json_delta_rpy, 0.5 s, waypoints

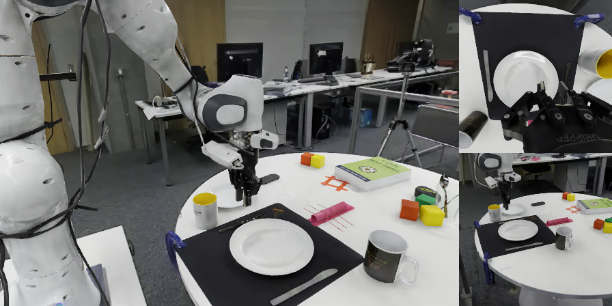R 473 34 155, -5 0 -100, -10 100 0, 34. Camera 126 -581 577, 42 83 -37, 89 -46 -4

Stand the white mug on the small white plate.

{"arm": {"position": {"x": -62.0, "y": 117.4, "z": -4.3}, "rotation": {"roll": -0.6, "pitch": -2.6, "yaw": 0.1}}}
